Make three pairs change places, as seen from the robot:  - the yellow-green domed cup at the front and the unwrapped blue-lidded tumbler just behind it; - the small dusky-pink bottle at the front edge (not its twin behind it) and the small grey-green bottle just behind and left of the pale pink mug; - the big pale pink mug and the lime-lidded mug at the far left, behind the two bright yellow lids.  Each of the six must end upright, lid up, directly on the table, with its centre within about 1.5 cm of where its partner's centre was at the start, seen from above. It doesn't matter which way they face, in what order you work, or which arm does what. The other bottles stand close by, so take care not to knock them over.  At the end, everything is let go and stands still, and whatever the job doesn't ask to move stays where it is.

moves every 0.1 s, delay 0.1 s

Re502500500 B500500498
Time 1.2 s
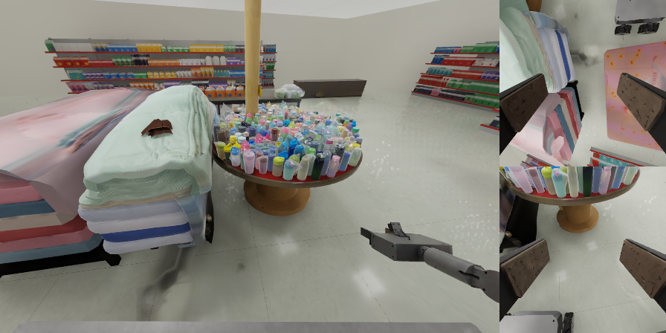C534 R611631341500560580600502498078e609609193 L370559298498595532500532405078e309549257 E500534

R501499500e508499500
R503498501500499501500e517498500
R504496502501498501500e526496501
R506494502501498501500e533493501
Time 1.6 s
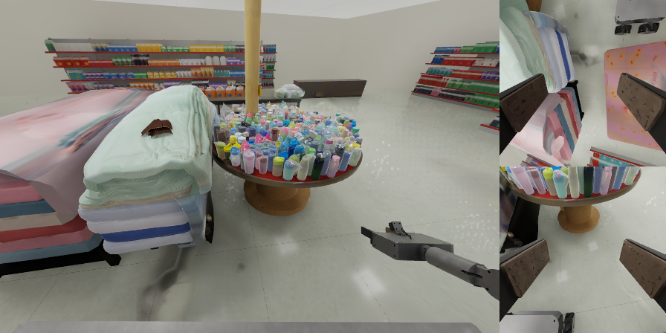C534 R611629342498560580600504499078e616607194 L370559298498595532500532405078e309549257 E500534

R507493502500497502500e540490503
R507491503500496503500e546487505
R507489503499496503500e550482507
R506487503499496503500e554478510
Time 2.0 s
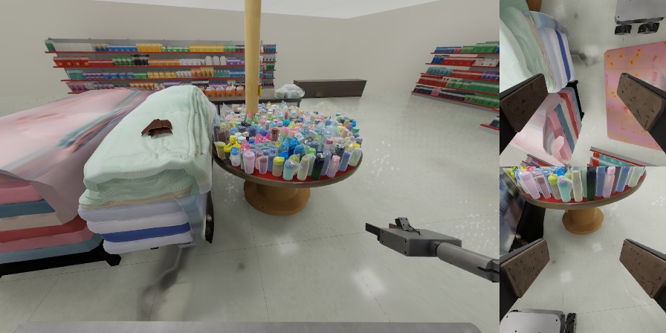C534 R614625343492560580600509504078e634601196 L370559298498595532500532405078e309549257 E500534

R505484504499496503500e557471512
R503483503497495503500e558466517
R500482503496495503500e557460521
R498481503496495504500e555454524
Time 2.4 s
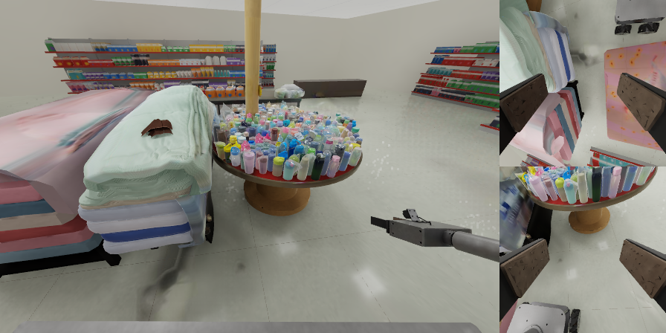C534 R615617344483562577598516509078e657587202 L370559298498595532500532405078e309549257 E500534

R494479503495495504500e552448528
R491480502493495504500e548444533
R487480501492495503500e542439537
R483481499491495503500e535436540
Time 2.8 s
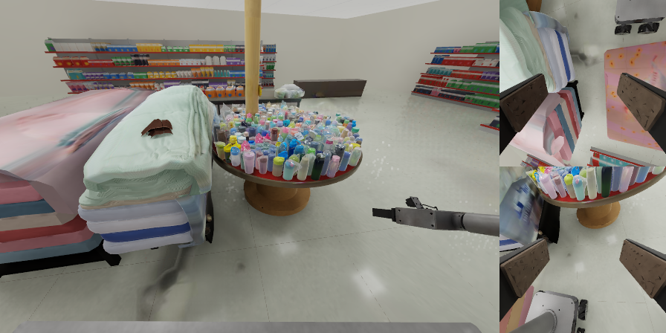C534 R611608345474567569596524513078e677564215 L370559298498595532500532405078e309549257 E500534

R480482497491495502500e527434541
R476484495489497502500e520433544
R474486493488497502500e512434546
R473488491488497501500e504435545
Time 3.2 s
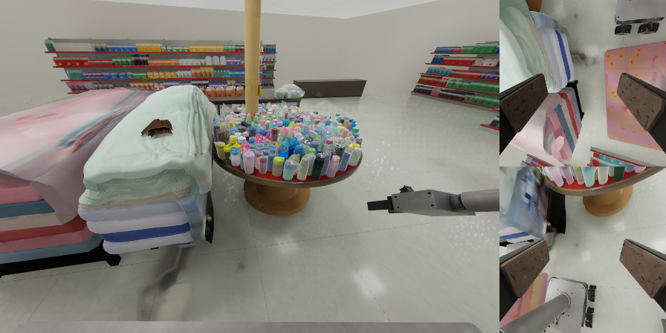C534 R601601343467576556594531513078e686536233 L370559298498595532500532405078e309549257 E500534

R472491489488499500500e497437545
R471494487488499500500e490441544
R471496485487499499500e485445542
R473498483487500498500e480450541
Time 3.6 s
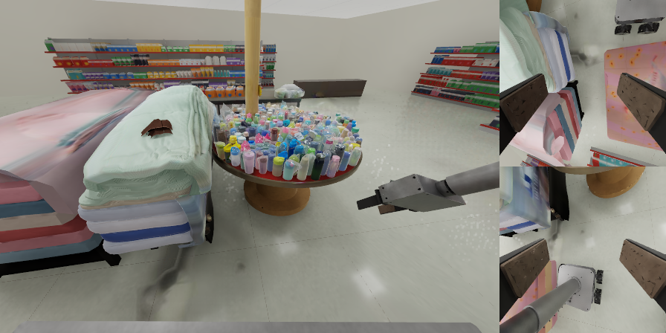C534 R589597337466585540594534507078e684511252 L370559298498595532500532405078e309549257 E500534

R475499483489500498500e477455535
R477504481489501498500e476462533
R479502484491501497500e475467530
R482504485492501497500e476472526
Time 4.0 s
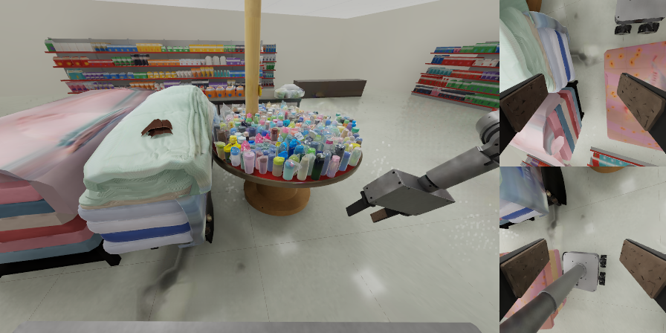C534 R579597329469591526595532499078e675494266 L370559298498595532500532405078e309549257 E500534

R485504486493501498500e479478521
R489503488494501498500e483483516
R493503492496501498500e487488512
R496502496e492493507
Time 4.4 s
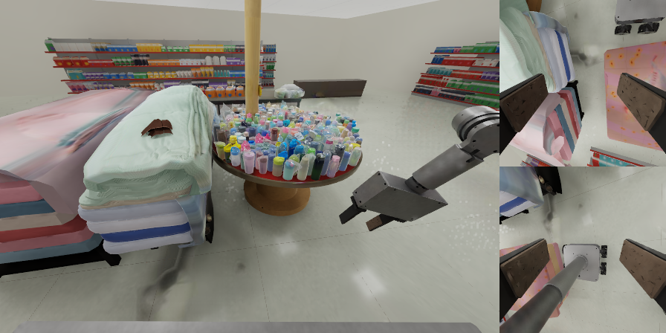C534 R573598324472594519595529495078e668487273 L370559298498595532500532405078e309549257 E500534

R499501499e497498503
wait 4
L501501501e500501501
L503502503499498498500e501503504
L507503507499496495500e501506508
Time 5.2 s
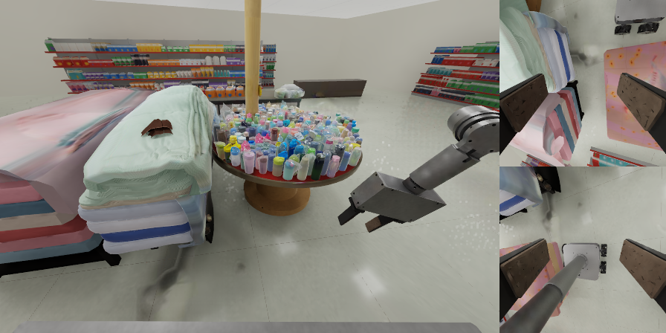C534 R573598324472594519596529495078e666485274 L370559298499595531501531405078e309550259 E500534

L511504510498495493500e502508512
L515506513497494491500e503510517
L519507517496492490500e505512521
L523507519495491489500e507511526
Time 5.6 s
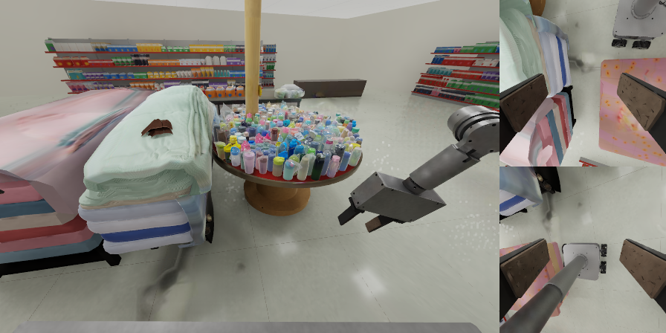C534 R573598324472594519596529495078e666485274 L377562304508596527516526405078e311553265 E500534

L527507521494490488500e509512530
L531508524493489488500e511512533
L535509526492489489500e513510537
L538509526491488490500e516508541
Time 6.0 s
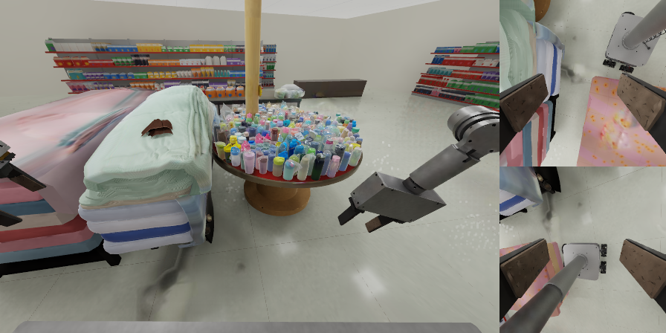C534 R573598324472594519596529495078e666485274 L390565314521596519536511407078e315557279 E500534

L542508526490487491500e520505543
L547508526489487493500e523500546
L550509526489486495500e526496547
L551510525490486498500e530493547
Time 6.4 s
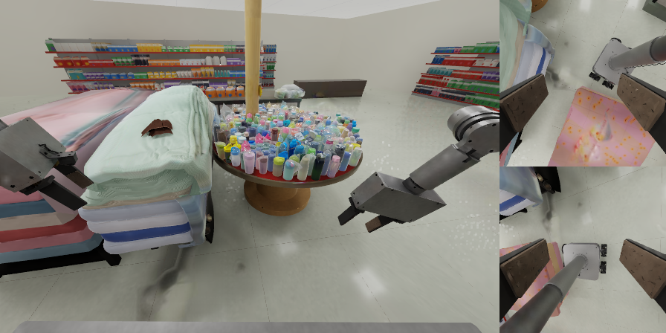C534 R573598324472594519596529495078e666485274 L409569325529595509557491418078e325557298 E500534

L553510524490485500500e533488547
L554511523491484502500e536484545
L553512521493484504500e538480542
L551512520495483505500e540476539
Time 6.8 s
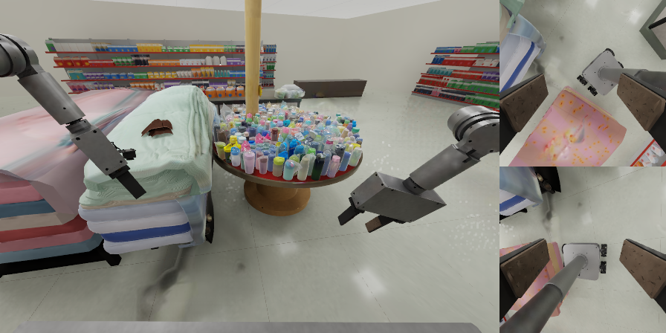C534 R573598324472594519596529495078e666485274 L432575335525597502576482438078e340551316 E500534

L549513520497482507500e542472535
L546513520499482508500e544469531
L541513520501482508500e543467526
L537512521503482508500e543466521
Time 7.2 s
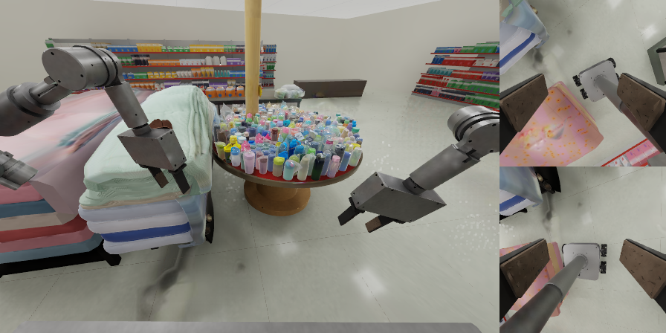C534 R573598324472594519596529495078e666485274 L451581344514599505592489464078e357539329 E500534

L532511523505482508500e542466517
L528509523507483508500e541466512
L523506524509483507500e538467508
L519504524509484506500e535469504
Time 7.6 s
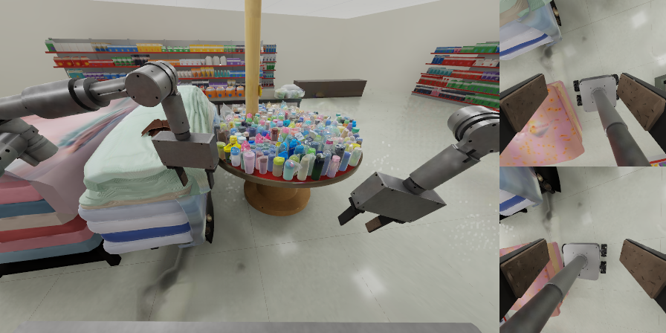C534 R573598324472594519596529495078e666485274 L463585354500599516600502491078e374525335 E500534

L515502523509486505500e531472502
L512500522509488504500e527476500
L509498519508490503500e522480499
L506498516507492502500e517484498
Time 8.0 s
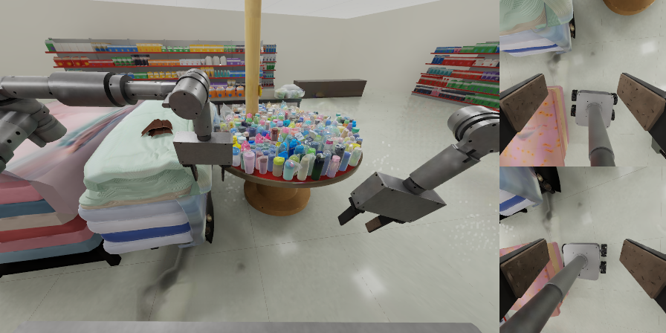C534 R573598324472594519596529495078e666485274 L468586363490596527599508511078e385515336 E500534

L504498512506494501500e512489498
L502498506504497501500e507494499
L501499502e504497500
hold
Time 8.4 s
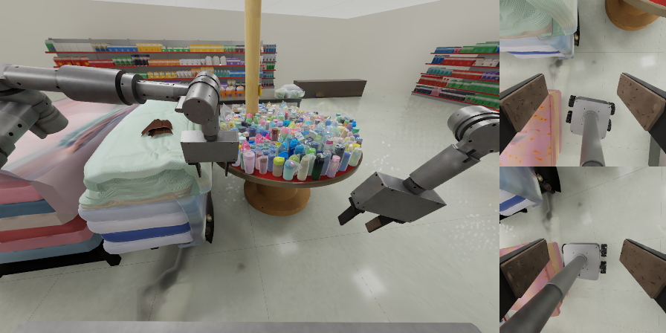C534 R573598324472594519596529495078e666485274 L469585366487594532598508517078e389512335 E500534

hold
hold
hold
E500575
E500575
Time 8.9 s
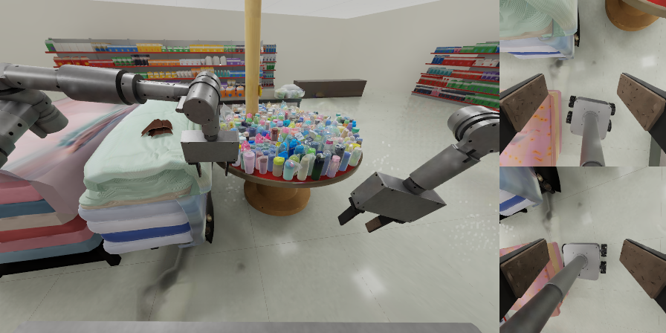C534 R573598324472594519596529495078e666485274 L469585366487594532598508517078e389511335 E500537

E500528
hold
hold
hold
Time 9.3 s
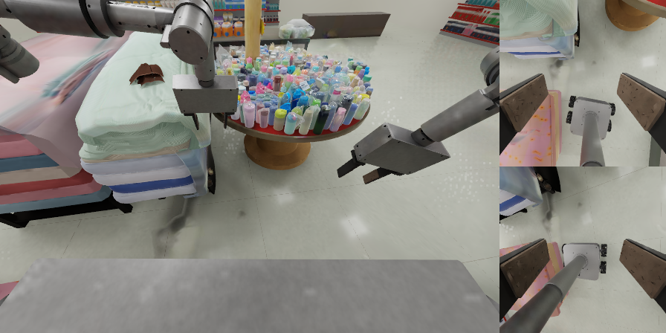C550 R574595321472594519596529495078e668481273 L470581363487594532598508517078e390507332 E500549

B504498501
B509497502
B514495503
B516493504
B517493505
B517493505
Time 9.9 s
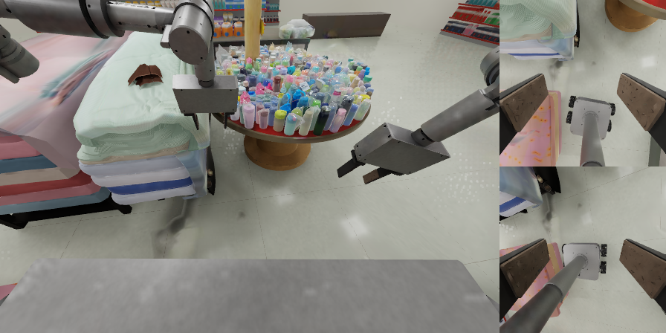C550 R574595322472594518596529495078e668481273 L470581364487594532598508518078e390507332 E500549

B517493505
B517493505
B517492505
B517492505
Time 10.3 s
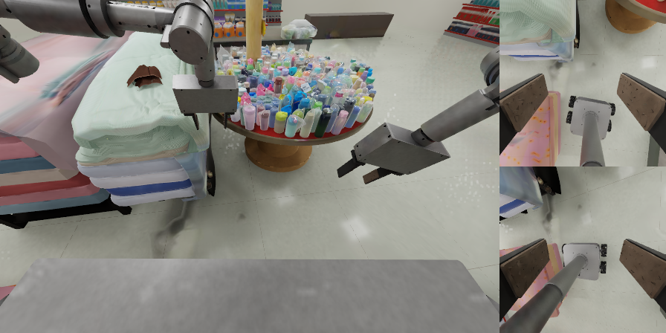C549 R574595326472594518596529496078e668482278 L470581367486594532598508518078e390508335 E500549

B517492505
B516492505
B516493505
B516493505
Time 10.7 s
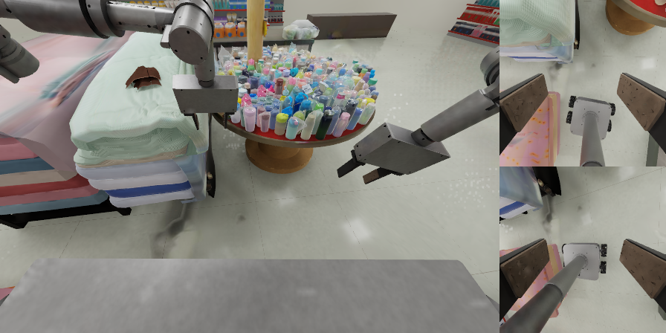C548 R573596326472594519596529495078e666483277 L469582369487594532598508517078e389509337 E500549

B517493505
B517493505
B517492505
B517492505
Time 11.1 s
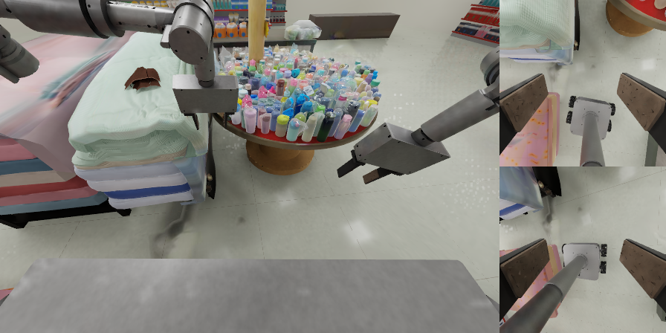C549 R570593326472594519596529495078e663480277 L466580369487594532598508517078e386506337 E500549

B517492505
B517493505
B517493505
B517493505
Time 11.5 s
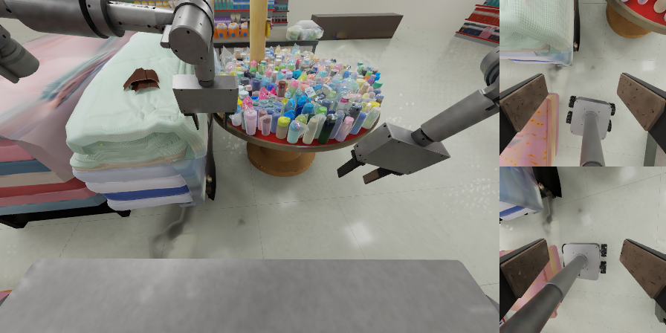C549 R573597324472594519596529495078e666484275 L469584366487594532598508517078e389510335 E500549

B516493505
B516492505
B516492505
B517492505
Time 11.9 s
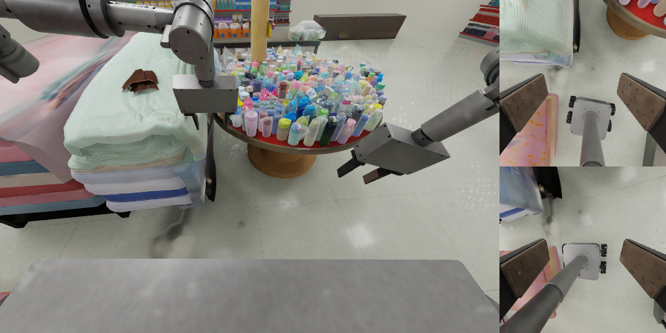C549 R575595322472594519596529495078e668482273 L471582364487594532598508518078e391508332 E500549

B517493505
B517493505
B517493505
B517493505
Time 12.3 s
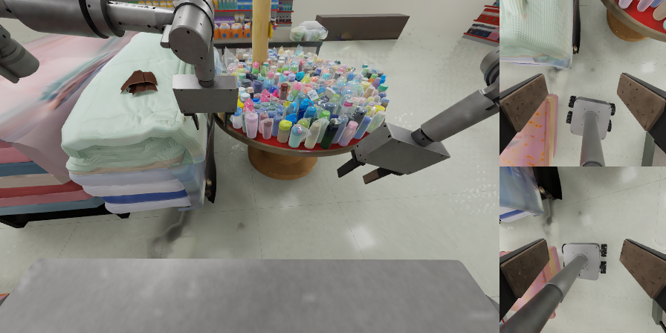C549 R577594323472594519596529495078e671481273 L474581365487594532598508517078e394507334 E500549

B517492505
B517492505
B517492505
B516493505
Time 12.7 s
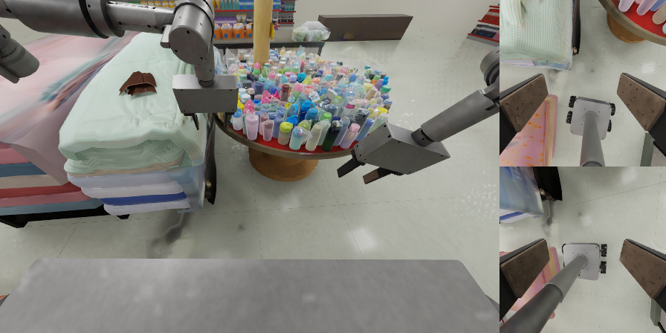C549 R577597324472594518596529496078e671484276 L473584365486594532598508518078e393510333 E500549

B516493505
B516493505
B517492505
B517492505
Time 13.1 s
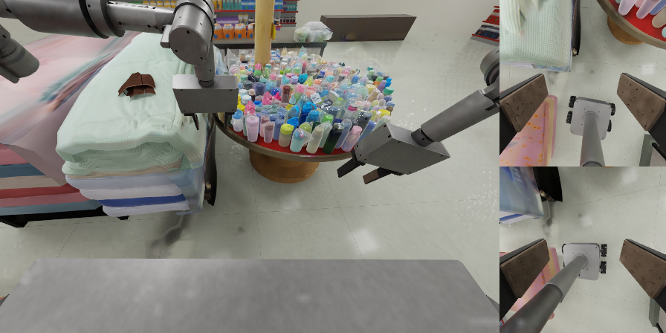C548 R577595326472594519596529495078e671482277 L473581368487594532598508517078e393508336 E500549

B517492505
B517493505
B517493505
B517493505
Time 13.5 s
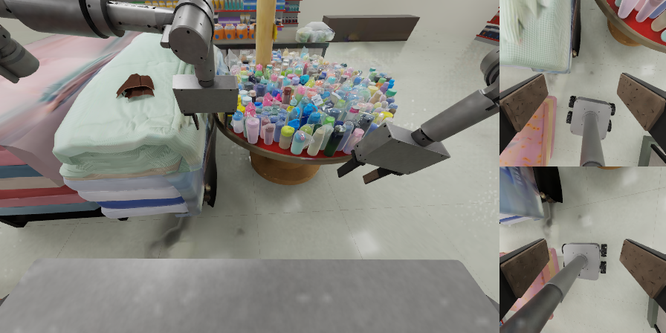C550 R573596324472594518596529495078e667483275 L469583365487594532598508518078e389509334 E500549

B517493506
B516492506
B516492505
B516492505
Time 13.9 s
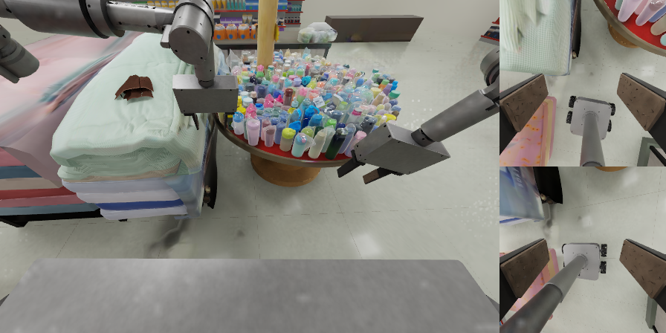C548 R573596326472594519596529495078e666483277 L469582369487594532598508517078e389509337 E500549

B517493505
B517493505
B517493505
B517492505
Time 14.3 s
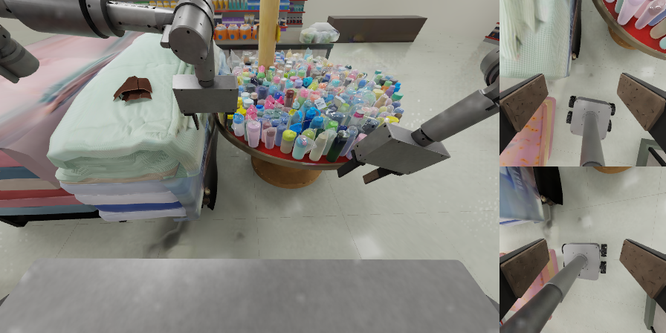C549 R575595326472594519596529495078e668482277 L471581368487594532598508517078e391508337 E500549

B517492505
B517492505
B517493505
B516493505
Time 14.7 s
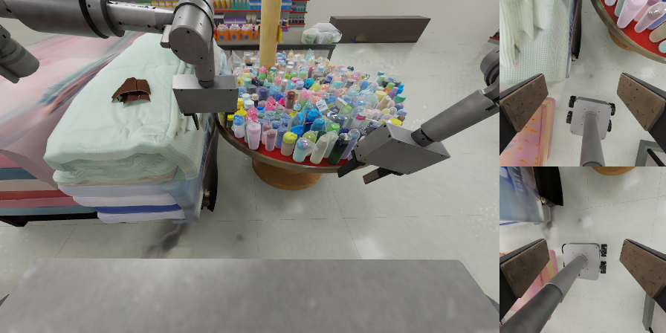C548 R572595326472594519596529495078e666482277 L469581369487594532598508517078e388508337 E500549

B516493505
B516493505
B517492505
B517492505
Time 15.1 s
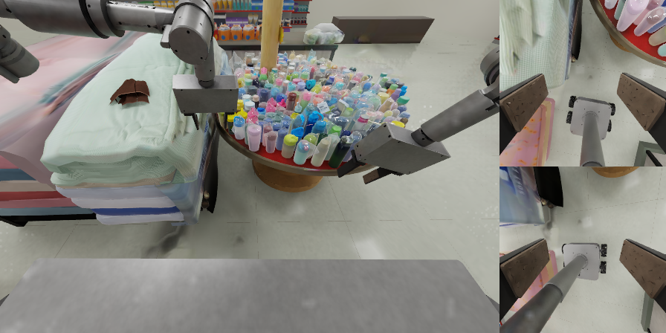C549 R572597325472594518596529496078e666484277 L468583366486594532598508519078e388510334 E500549

B517492505
B517493505
B516493505
B516493505
